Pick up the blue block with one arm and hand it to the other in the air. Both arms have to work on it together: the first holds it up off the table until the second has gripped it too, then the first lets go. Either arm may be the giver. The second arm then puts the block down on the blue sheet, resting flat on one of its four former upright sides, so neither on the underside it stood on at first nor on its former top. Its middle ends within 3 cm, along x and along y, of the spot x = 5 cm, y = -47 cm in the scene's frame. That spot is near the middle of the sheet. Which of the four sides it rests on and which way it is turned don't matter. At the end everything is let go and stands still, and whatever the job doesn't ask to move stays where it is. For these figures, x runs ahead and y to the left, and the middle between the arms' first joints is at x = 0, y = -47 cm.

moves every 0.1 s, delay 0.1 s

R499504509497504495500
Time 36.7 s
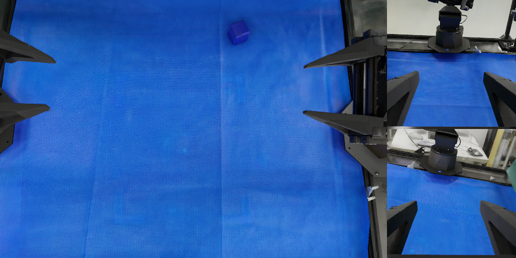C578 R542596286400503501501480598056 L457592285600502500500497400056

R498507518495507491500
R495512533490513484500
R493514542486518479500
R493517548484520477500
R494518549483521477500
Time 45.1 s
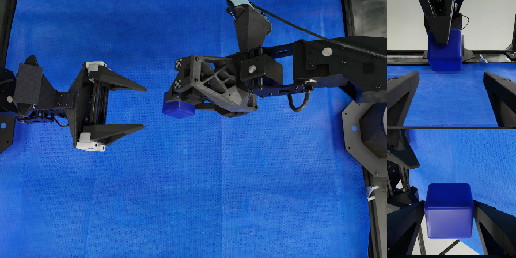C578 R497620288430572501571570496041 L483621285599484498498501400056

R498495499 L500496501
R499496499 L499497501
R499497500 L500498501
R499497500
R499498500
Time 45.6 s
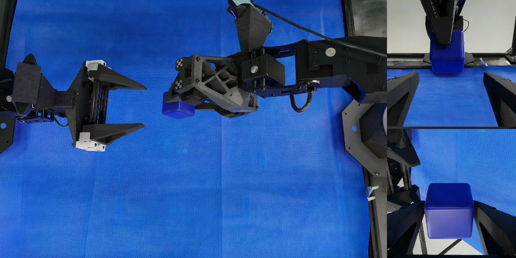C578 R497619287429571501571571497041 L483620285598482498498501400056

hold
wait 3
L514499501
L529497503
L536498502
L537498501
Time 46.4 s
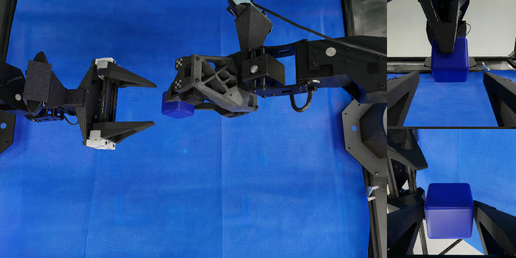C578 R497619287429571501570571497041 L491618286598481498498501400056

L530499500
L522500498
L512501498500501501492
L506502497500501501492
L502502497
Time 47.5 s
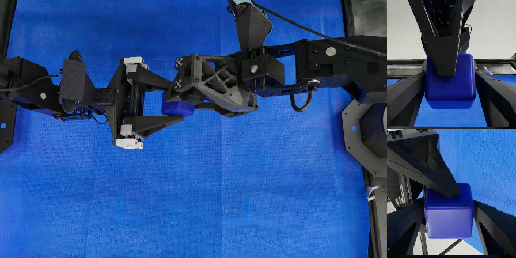C578 R497619288429571501570571497041 L500617286598482497498501400039

L500500501500500500486
L500500500500500500486
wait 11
R500500500500500500516
R500499501500500500516
R500500500500500499512
hold
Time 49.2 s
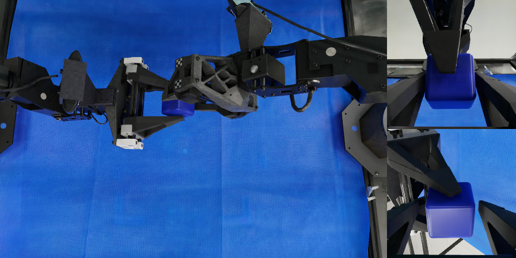C578 R497619287429570501570571497054 L500617286598483498498501400039

hold
hold
hold
R510491500 L496505501
R520481499 L493511502
R534467499 L491525507500498510490
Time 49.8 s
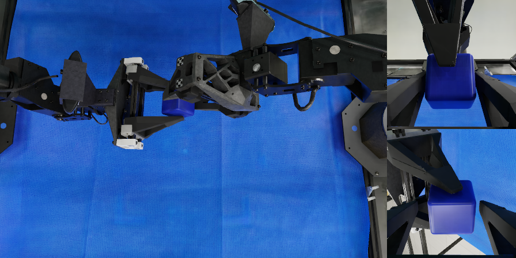C578 R499615287429570501570571497055 L500618286598481497498501400039

R544462499 L491538511500496520490
R541469499 L495548516499495527490
R534478499 L499548518499494529490
R520494499 L502550519499494531490
R509504500 L506547519499494530490
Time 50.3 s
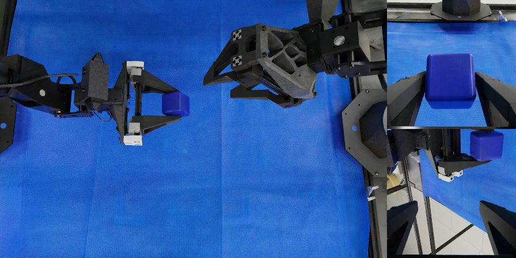C578 R514598287428569502569572497055 L499639292598521504504500400039

R503509500 L508546517499495530490
R502509500 L509550516498495531490
R502509500 L507546512499497522490
R502509500 L506541510500497513490
R502508500 L504532507500498506490
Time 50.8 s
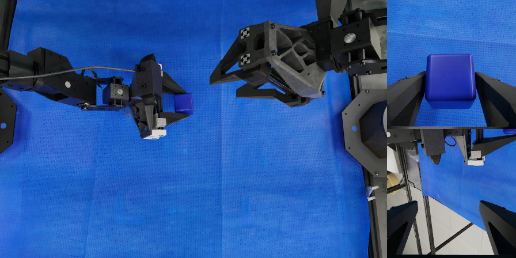C578 R514599287428570501570572497055 L502660298583555509510501400039

R500505500 L502525504
R500504500 L502514503
R499503500 L501508503
R500503500 L502502502
L500502502
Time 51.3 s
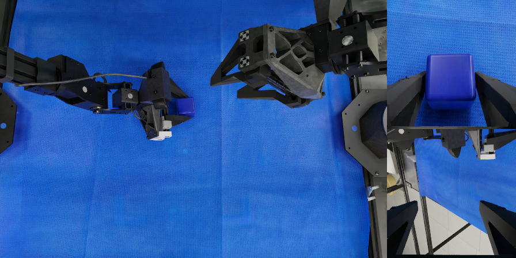C578 R515600287429571501571571497055 L504666298582557509511501401039

L499501502
L498502502
L498502502
L498501502
L499501502
L498501502
L498501502
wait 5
L499501500500500500518
L499501500500500500518
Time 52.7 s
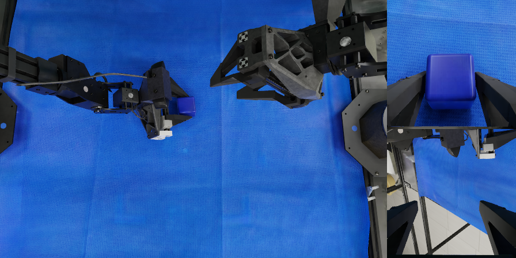C578 R515601287429571501571571497055 L504667299582557509511501401041

L499501500500500500514
L500500497
L500499496
L501499496
L502498496
L493490497
L485481496
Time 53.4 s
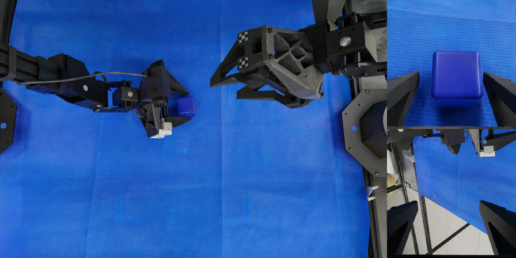C578 R515601287429571501571571497055 L502667300581558510512501401056

L476461495
L469448494
L471450495
L475458495
L486475497
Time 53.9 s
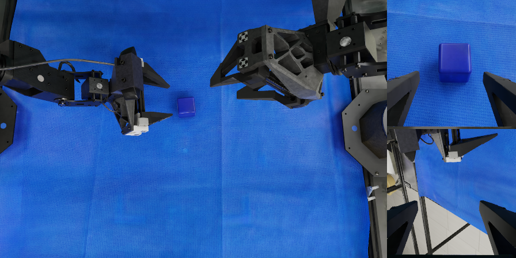C578 R515601287429571501571571497055 L491649298582557510511501401056

L494489498
L498497499
L499498499
L500498499
L500498499
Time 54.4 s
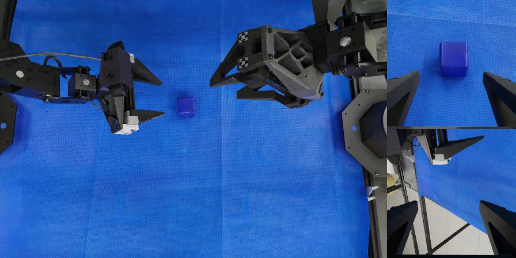C578 R515601287429571501571571497055 L489647298582557510511501401056

hold
hold
hold
hold
hold
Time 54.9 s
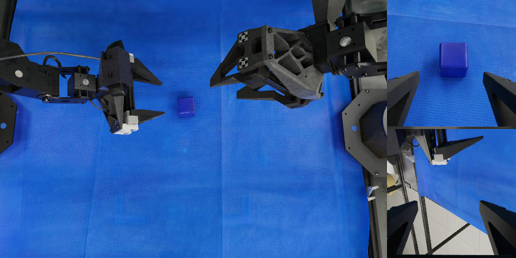C578 R515601287429571501571571497055 L489647298582557510511501401056

hold
hold
hold
hold
hold
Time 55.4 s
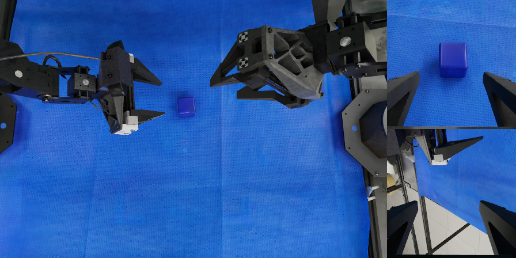C578 R515601287429571501571571497055 L489647298582557510511501401056

hold
hold
hold
hold
hold
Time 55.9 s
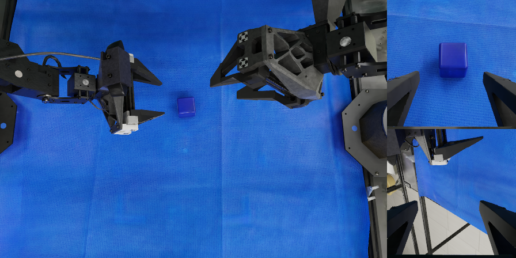C578 R515601287429571501571571497055 L489647298582557510511501401056

done
